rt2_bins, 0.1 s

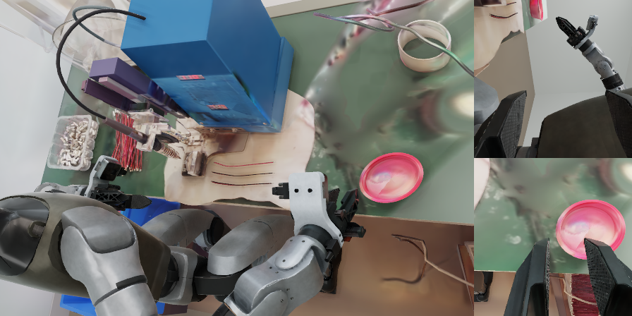R 105 -393 98, 70 -15 -69, 1 -98 21, 25. L 83 14 94, 2 -100 0, -6 -1 100, 61. Camera -3 -550 722, 23 47 -85, 11 -88 -46

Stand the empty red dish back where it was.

1 128 128 128 128 128 128 176 128 128 128 128 128 128 62
